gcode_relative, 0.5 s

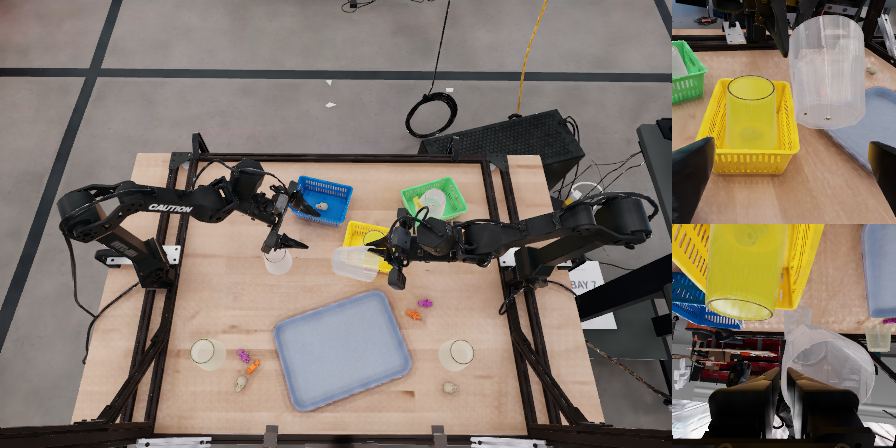R 33 -69 151, 19 86 -47, -98 18 -6, 5. L 80 74 152, -29 -90 -32, -96 28 8, 79. Camera -302 16 1030, 41 0 -91, 0 -100 1

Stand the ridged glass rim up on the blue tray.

T1 G91 G1 X-27.7 Y0.5 Z-7.7 A-18.5 B3.4 C4.4 S0.0
T2 G91 G1 X-5.9 Y18.5 Z-12.2 A16.4 B-2.5 C4.6 S79.8
